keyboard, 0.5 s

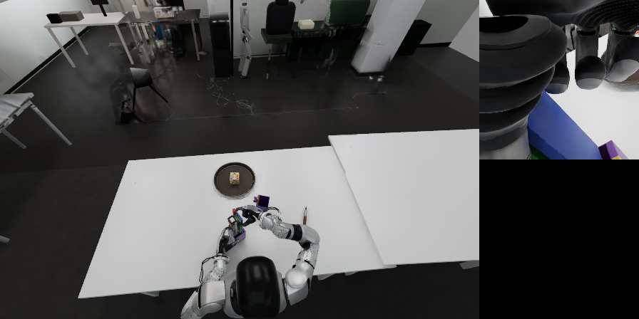R -16 851 351, -65 70 -31, 45 3 -89, 54, tips -10 -72 134, -12 -139 131, 4 -79 86, 19 -84 84, 33 -87 74. L -52 1001 331, 79 26 55, -57 0 82, 69, tips -18 58 138, -20 142 132, -1 79 85, 14 83 83, 28 83 77. Camera 1062, -1 77 64, 100 2 0

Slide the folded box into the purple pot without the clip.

R> f7 x43 L> x43
